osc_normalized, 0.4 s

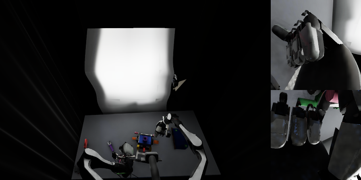R 443 -119 120, -49 82 -31, -42 9 90, 14, tips 31 95 74, 33 54 78, 25 75 10, 40 75 -2, 55 74 -17. L 332 165 39, 2 5 -100, 97 -24 1, 15, tips 35 -94 68, 34 -52 69, 16 -73 11, 31 -72 -3, 44 -72 -18. Camera -56 55 1193, 70 -2 -71, -4 -100 -2

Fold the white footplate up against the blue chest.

[-0.002, 0.003, -0.001, 0.011, 0.002, 0.002, 0.39, -0.001, 0.014, 0.003, 0.000, -0.009, 0.003, 0.000, 0.000, 0.000, 0.000, 0.000, 0.000, 0.000, 0.000, 0.000, 0.001, -0.003, -0.069, 0.000, -0.001, 0.000, 0.54, 0.000, 0.000, 0.000, 0.000, 0.000, 0.000, 0.000, 0.000, 0.000, 0.000, 0.000, 0.000, 0.000, 0.000, 0.000]
